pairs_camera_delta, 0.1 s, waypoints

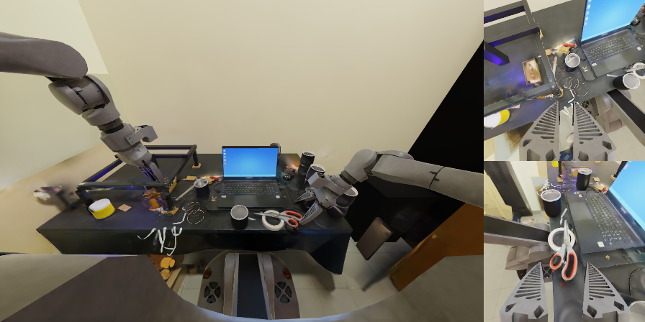R 269 236 651, -52 70 49, 14 -50 85, 104. L -347 74 571, 10 71 69, 93 19 -33, 33. Base. Camera 613, -1 -86 -51

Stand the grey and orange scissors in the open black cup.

R: position x=+0 y=+3 z=+1 grip=+1 | L: position x=-1 y=+1 z=+0 rotation rx=-0.5 ry=+0.0 rz=-0.2 grip=+1 | base forward=+0 left=+0 turn_left=+0.0
